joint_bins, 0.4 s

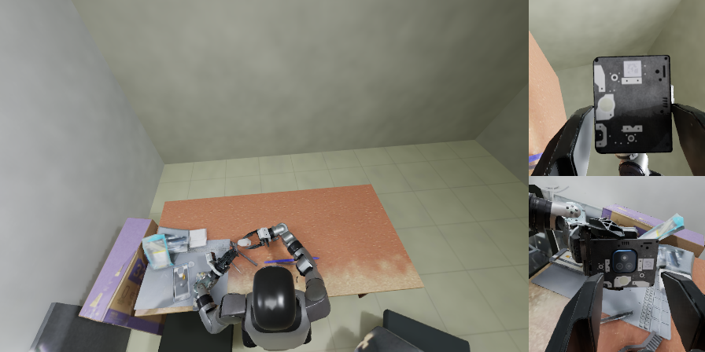R joints -63 -7 32 44 26 -13 74, 268 122 192, -31 94 -12, 91 33 23, 42. L joints 1 28 32 11 -92 71 -45, 241 181 163, 69 -64 33, -30 16 94, 54. Camera -121 11 1121, 65 2 -76, 0 -100 -3

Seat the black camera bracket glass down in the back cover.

131 120 124 122 131 128 130 134 153 125 154 88 101 115 195 146
